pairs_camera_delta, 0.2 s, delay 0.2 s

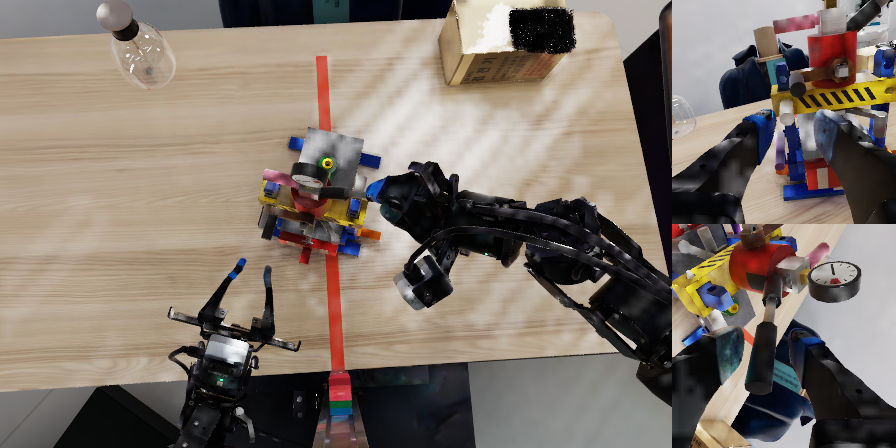R 48 -27 528, -75 -23 62, -46 -49 -74, 28. L -103 54 594, 28 -96 4, 95 29 11, 26. Camera 750, 1 -22 -98

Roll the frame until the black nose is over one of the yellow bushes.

R: position x=-5 y=-3 z=+5 rotation rx=+0.0 ry=+0.2 rz=+0.3 grip=-4 | L: position x=+0 y=+0 z=+0 rotation rx=-0.1 ry=-0.1 rz=+0.0 grip=+1
